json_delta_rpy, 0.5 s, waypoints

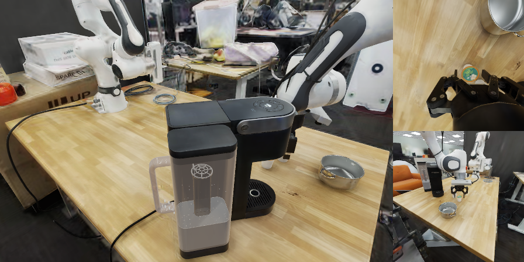R 589 -63 38, 0 -1 -100, -65 76 0, 75. Camera 261 594 515, 69 -53 -50, -62 -79 -2

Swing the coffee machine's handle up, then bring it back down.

{"arm": {"position": {"x": -13.9, "y": 9.6, "z": 87.7}, "rotation": {"roll": 17.4, "pitch": 3.4, "yaw": -9.8}}}
